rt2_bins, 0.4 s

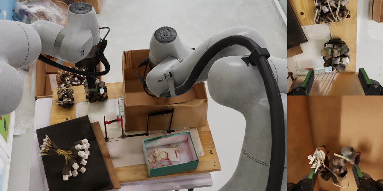R 645 -114 46, 21 3 -98, -97 -9 -21, 67. L 610 124 117, 0 0 -100, 100 5 0, 85. Camera -183 -49 1120, 58 -1 -81, -1 -100 0

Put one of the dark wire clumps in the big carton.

0 128 128 127 128 128 128 175 128 128 128 128 128 128 0
